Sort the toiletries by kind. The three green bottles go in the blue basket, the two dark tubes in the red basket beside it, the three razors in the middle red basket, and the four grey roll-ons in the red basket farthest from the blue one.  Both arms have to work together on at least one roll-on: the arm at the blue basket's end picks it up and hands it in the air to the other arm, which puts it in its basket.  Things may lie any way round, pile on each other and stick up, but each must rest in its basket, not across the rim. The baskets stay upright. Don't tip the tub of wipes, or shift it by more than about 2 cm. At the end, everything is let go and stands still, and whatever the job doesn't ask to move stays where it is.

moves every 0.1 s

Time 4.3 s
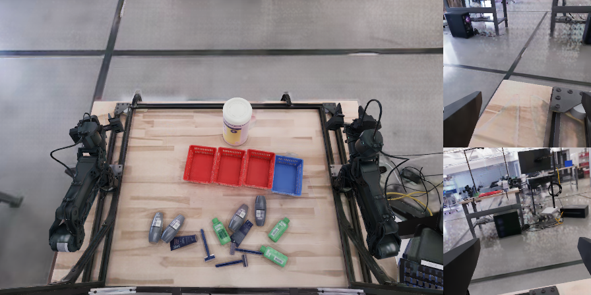C566 R620714386504497600598519497080 L376735390471529591596505529080

R499499500
R496497500499498500500
R491494501498496500500
R487492501497494499500
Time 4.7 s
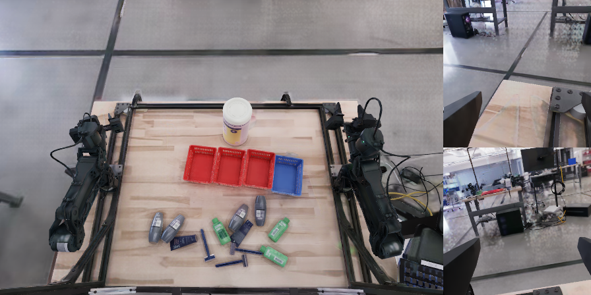C566 R617712386500499600598519500080 L376735390471529591596505529080

R481490502496491499500
R478487502495490498500
R472485503494488498500
R468483503493487497500
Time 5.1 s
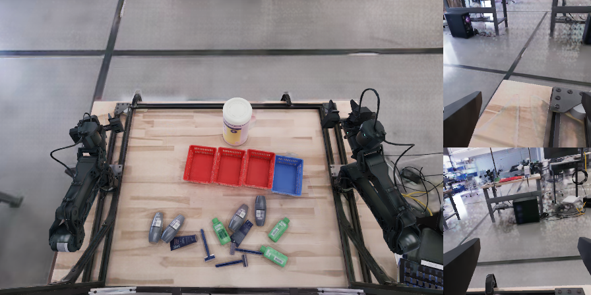C566 R608707387486506599598517513080 L376735390471529591596505529080

R463482504493485497500
R457481504493483496500
R452482503492483496500
R446483502491482495500
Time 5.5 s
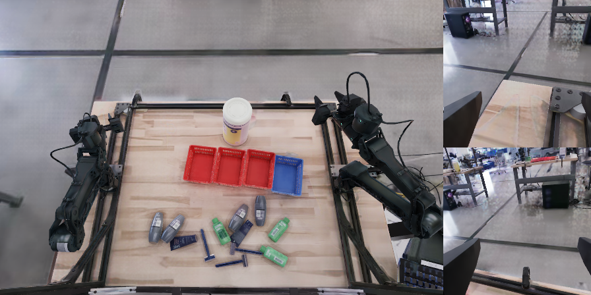C566 R590699389464518592593514534080 L376735390471529591596505529080

R440484500492480494500
R435486498492480493500
R428490493492479492500
R423494487492479491500
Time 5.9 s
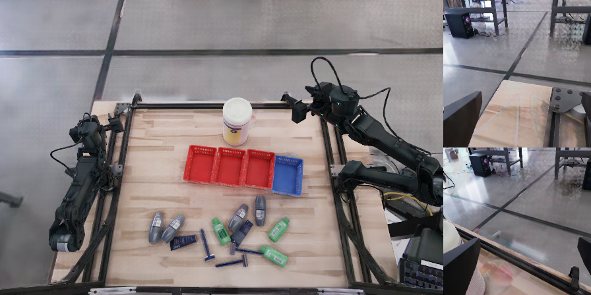C566 R563696388443534575582510557080 L376735390471529591596505529080

R420497481493478491500
R417502474493478491500
R415508465494478490500
R415514455494478489500
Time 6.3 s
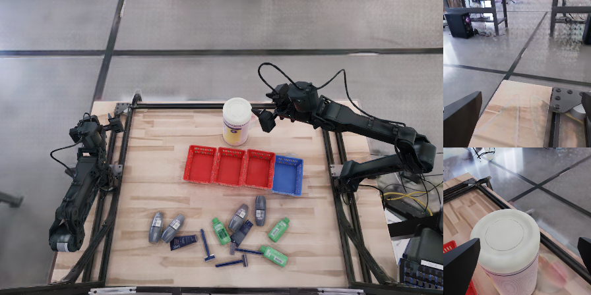C566 R530698377430549552562507578080 L376735390471529591596505529080

R418520447495479489500
R422524439496479489500
R428529432497479489500
R435533426498480489500
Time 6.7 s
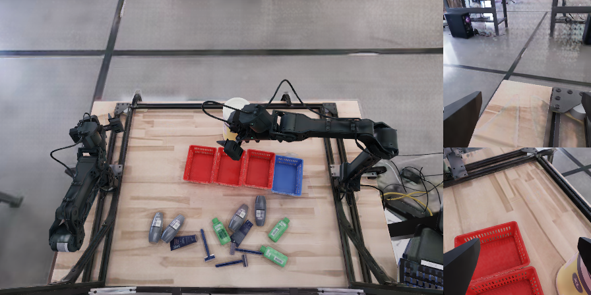C566 R499708352427562527538503593080 L376735390471529591596505529080

R443537421498480490500
R452541419499481490500
R462542418500482490500
R471542420501484491500
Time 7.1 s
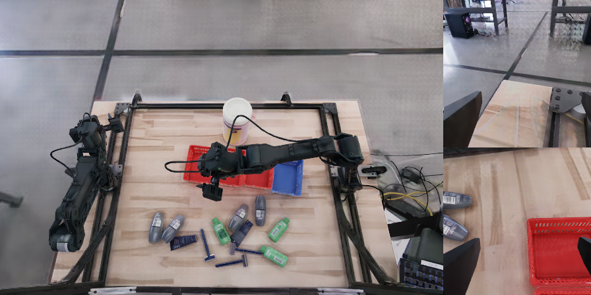C566 R481725319432573508513501599080 L376735390471529591596505529080

R479542422501485491500
R486540427501486492500
R492538435501488493500
R497534443501489494500
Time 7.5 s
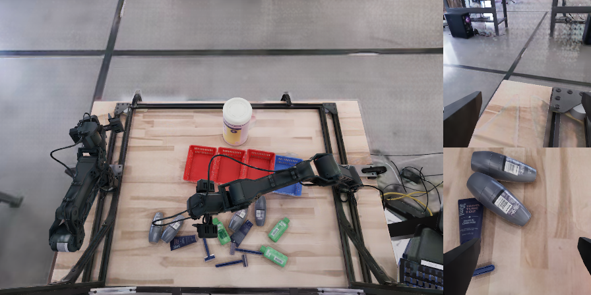C566 R476741292439580497494499600080 L376735390471529591596505529080

R500529452501491495500
R501524462501493496500
R502518473501495497500
R501511485500497499500
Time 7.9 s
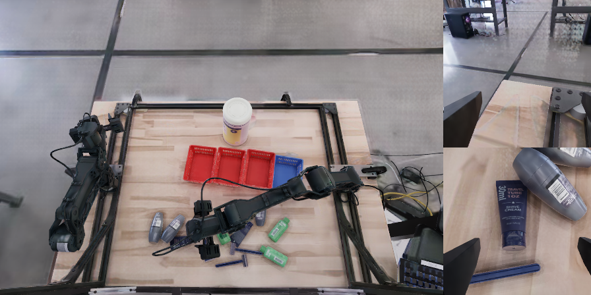C566 R476750278444583493485498599080 L376735390471529591596505529080

R501504494
R501502498
hold
hold
hold
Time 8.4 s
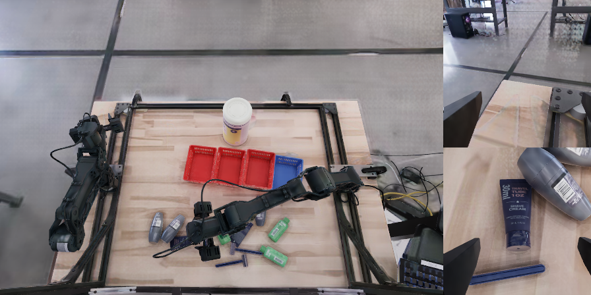C566 R476750277444582492484498599080 L376735390471529591596505529080

R497503498498499499471
R495505496497497499471
R493509495496497499481
R492512496497498499500
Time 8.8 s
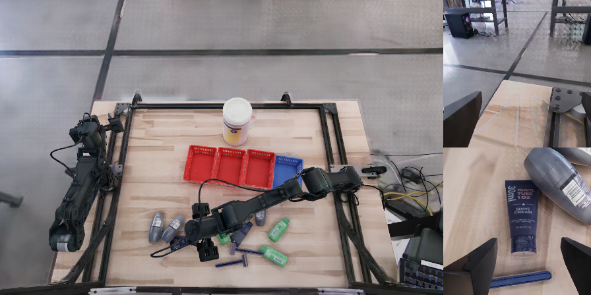C566 R475753276445583487482503598051 L376735390471529591596505529080

R491512496497498500500
R492510496
R492511496
R491511498
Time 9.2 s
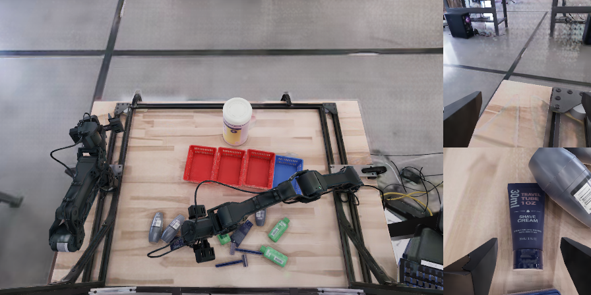C566 R471757274445582485480505598051 L376735390471529591596505529080

R491513498
R494509498
R495508498
R495509498
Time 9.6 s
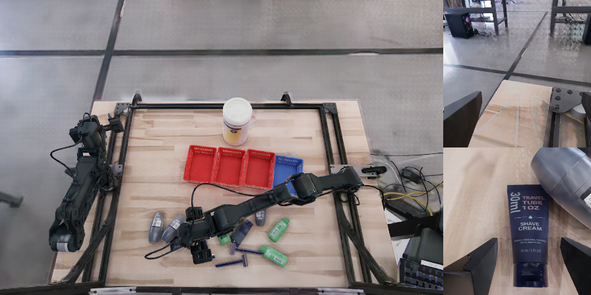C566 R469761273445582485480505598051 L376735390471529591596505529080

R495507498
R496506499
R497505499
R497504500
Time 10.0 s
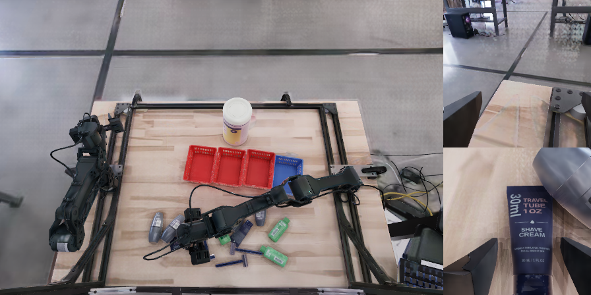C566 R467763273445582485480505598051 L376735390471529591596505529080

R498504500
R499503500
R499503500500500499466
R499503500500500499466
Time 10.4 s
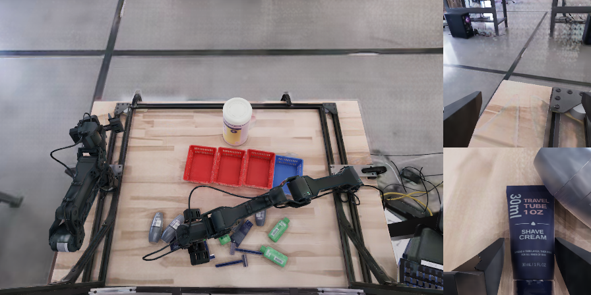C566 R467764273446583485480505598034 L376735390471529591596505529080

R499501500500500500477
R500501500500500500487
R501496500500500500487
R501490501499500501487
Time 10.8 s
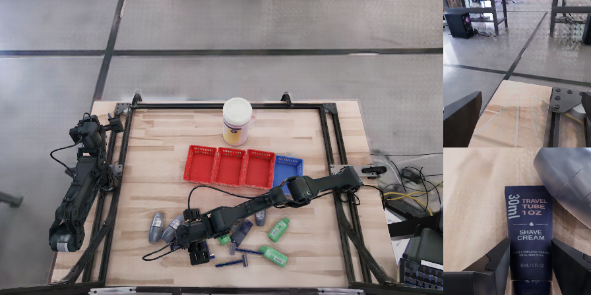C566 R467763273446583485480505598030 L376735390471529591596505529080

R500488500
R500487500500500501490
R500485500500500502490
R501485500499500502490
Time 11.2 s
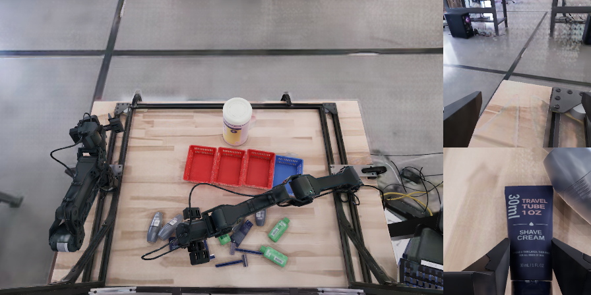C566 R467758273444582484480506598030 L376735390471529591596505529080

R500485501
R500486500500500502490
R500490500
R500490500500500502490
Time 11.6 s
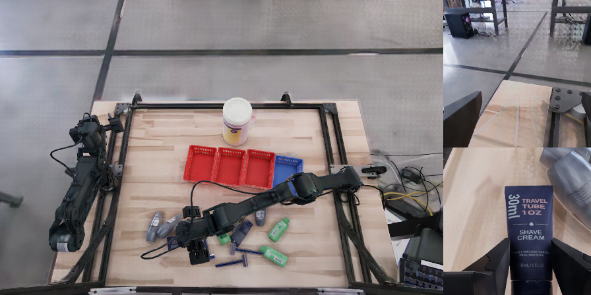C566 R467752273442580483480506598030 L376735390471529591596505529080

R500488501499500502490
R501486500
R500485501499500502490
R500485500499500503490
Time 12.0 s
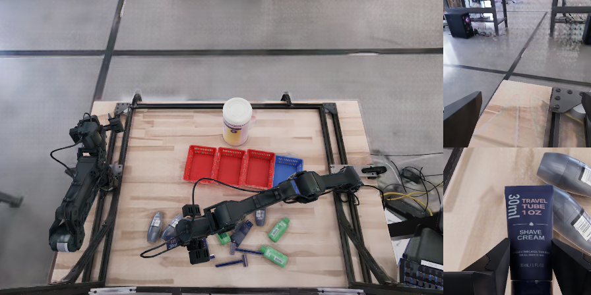C566 R467747273440578483480506598030 L376735390471529591596505529080

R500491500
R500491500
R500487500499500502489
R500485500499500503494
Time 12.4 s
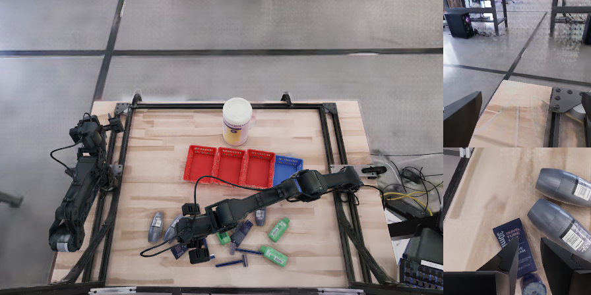C566 R466742273438576482480507598017 L376735390471529591596505529080

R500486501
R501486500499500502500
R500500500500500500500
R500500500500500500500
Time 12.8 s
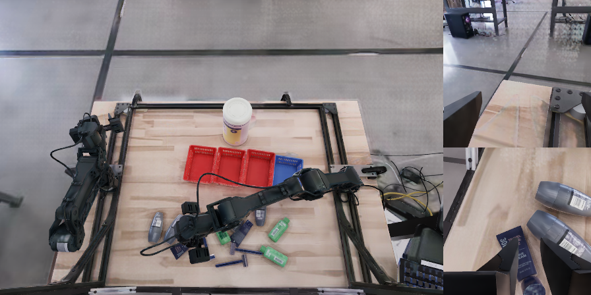C566 R466738273436575481480507598017 L376735390471529591596505529080

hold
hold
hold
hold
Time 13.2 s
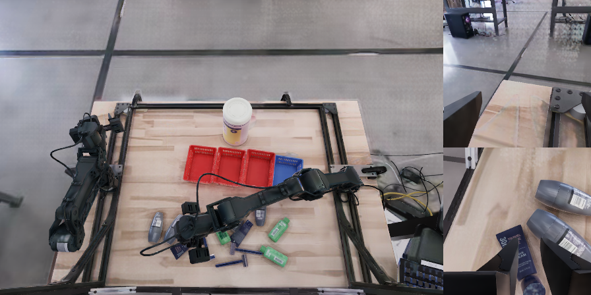C566 R466738273436575481480507598017 L376735390471529591596505529080

hold
R504501501504495499490
R508503502509491499490
R510506502511488498495
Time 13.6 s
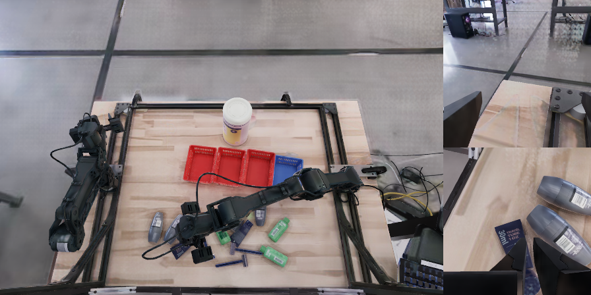C566 R468738273439577481471501596005 L376735390471529591596505529080

R510509502511488497500
R509511503511489497500
R509512502510489497500
R506509502507493497500
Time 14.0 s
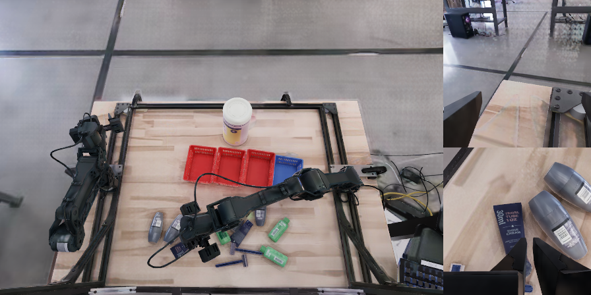C566 R472742274445582483457490590005 L376735390471529591596505529080

R506510501506493497500
R506511501507493498500
R506513501507492498500
R503514501504496498500
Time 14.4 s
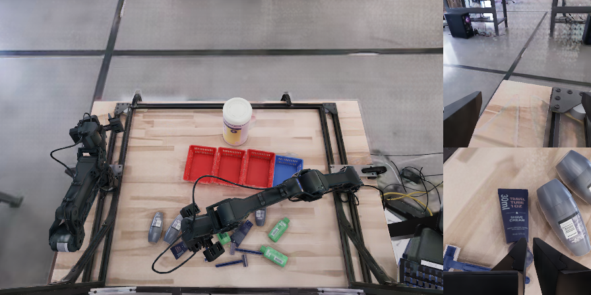C566 R474746274449585484448484584005 L376735390471529591596505529080

R501516501502499498500
R501515501
R500513500
R500512500
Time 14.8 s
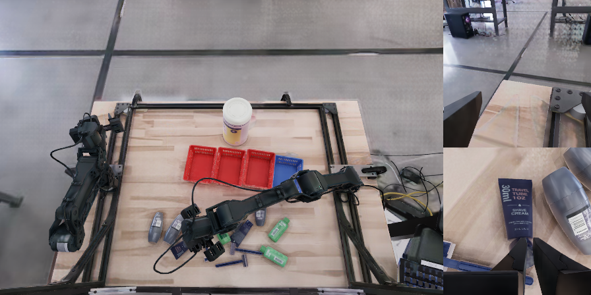C566 R474751274450585485447484583005 L376735390471529591596505529080

R500510500
R500509500
R501508501
R503507502
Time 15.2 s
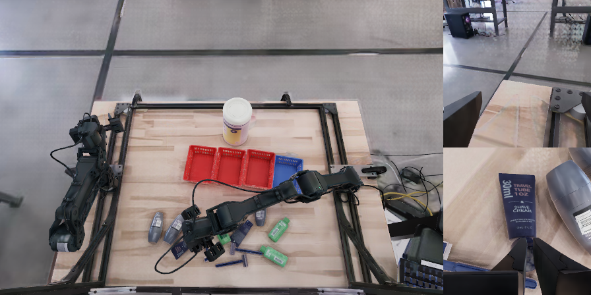C566 R474754274450585485447484583005 L376735390471529591596505529080

R503508503
R503507502
R503508502
R503508502
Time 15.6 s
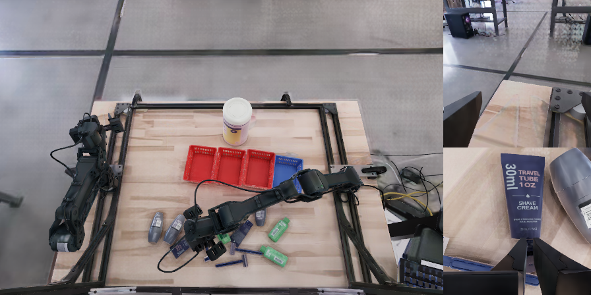C566 R476757275450585485447484583005 L376735390471529591596505529080

R503507502
R502506502
R502504501
R501503502
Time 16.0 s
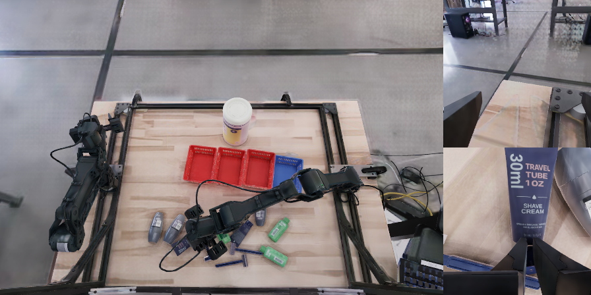C566 R476758276450585485447484584005 L376735390471529591596505529080

R501498501
R500492501
R499487500496499501519
R499485499491497502519
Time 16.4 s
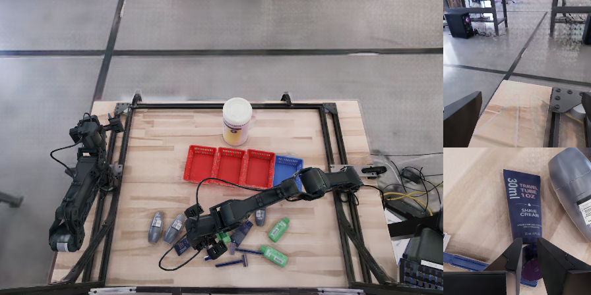C566 R476755276450584482447486584017 L376735390471529591596505529080

R499486500489497502512
R500486499489497502529
R499486499489497503528
R500490498491497502518
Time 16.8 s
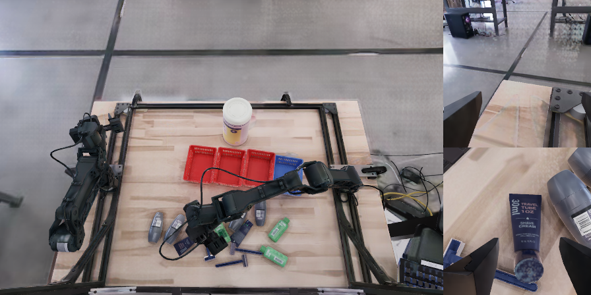C566 R475750275448579467444497583050 L376735390471529591596505529080

R500496499496499501500
hold
hold
hold
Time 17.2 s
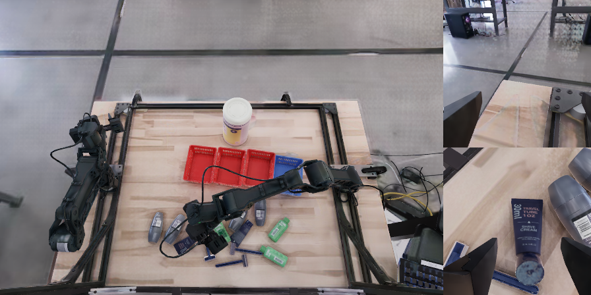C566 R476749275447578465443498582051 L376735390471529591596505529080

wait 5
R508501498501499498500
R529503494504498493500
R558506490509496486500
R585509490514494480500
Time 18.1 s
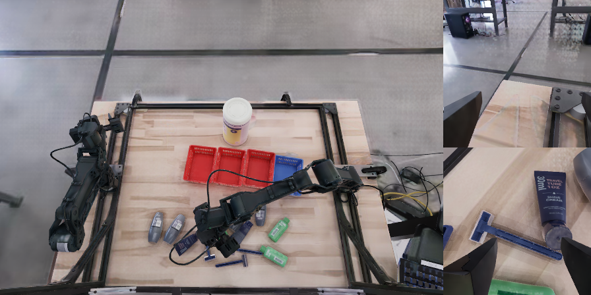C566 R491750273459586470440499580051 L376735390471529591596505529080

R604509497517492478500
R614507507519490478500
R612504517520490479500
R600502524519490481500
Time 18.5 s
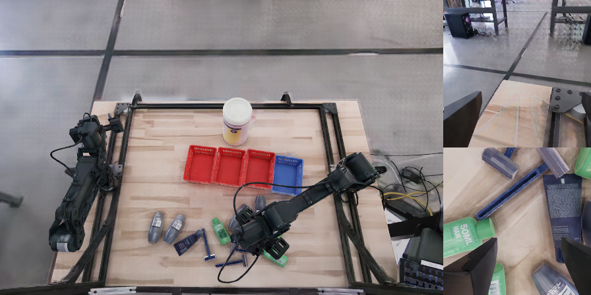C566 R535750276490599491430499571051 L376735390471529591596505529080

R579500525516492486500
R549500518510495492500
R519500508504498497500
R504500502
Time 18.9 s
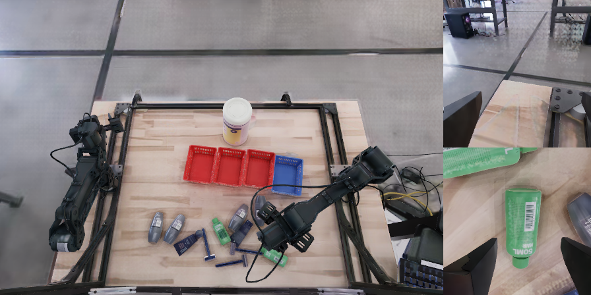C566 R551750281500600503425498566051 L376735390471529591596505529080

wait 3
L502500501500501500500
L507499502498504501500
L515497504496507501500
L523495506494511502500
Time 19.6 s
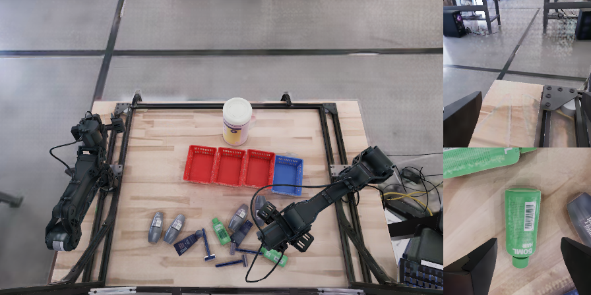C566 R551749281500600503425498566051 L380734391477532592597506522080

L532494508492515503500
L539492508491518504500
L547491506490522505500
L554491503489525506500
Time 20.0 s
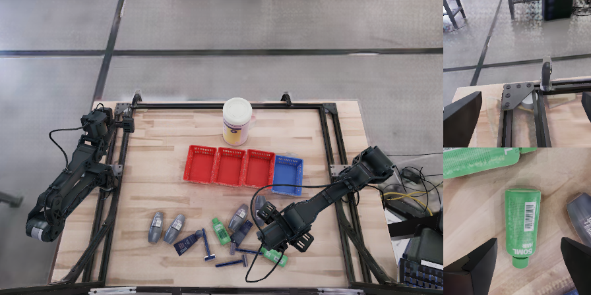C566 R551749281500600503425498566051 L397731393499543590599514495080

L561493500488527507500
L566493495488529509500
L571494488487531511500
L574494480488533512500
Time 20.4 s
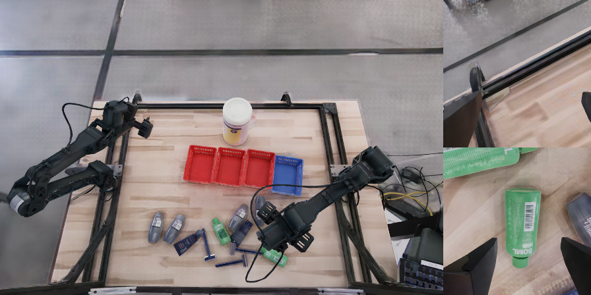C566 R551749281500600503425498566051 L423730390526561575585522452080

L576496471488535513500
L577498462489536514500
L575501451490537515500
L571503442491537516500
